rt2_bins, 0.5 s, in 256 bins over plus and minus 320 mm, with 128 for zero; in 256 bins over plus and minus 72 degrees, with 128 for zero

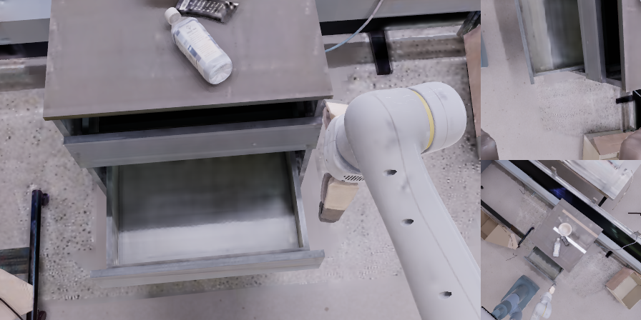R 456 -229 962, 27 17 -95, 96 -16 24, 169. Camera 137 -60 1708, 41 -4 -91, -11 -99 0

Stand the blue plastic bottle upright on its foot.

0 153 135 127 118 119 165 0
